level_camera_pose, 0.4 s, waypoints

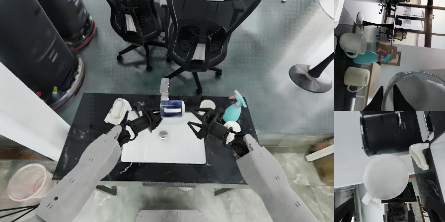R 113 581 336, -82 10 57, 1 99 -16, 88. L 1 617 383, 82 8 56, 1 -99 12, 12. Base. Head 0 58. Camera 814, 2 85 53, 100 -2 0
R528645334418510557501599484088 L500654346582508556501401512012 B500500500 E500500

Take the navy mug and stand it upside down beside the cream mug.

R517645342418509556500599485090 L500654346582508556501401512000
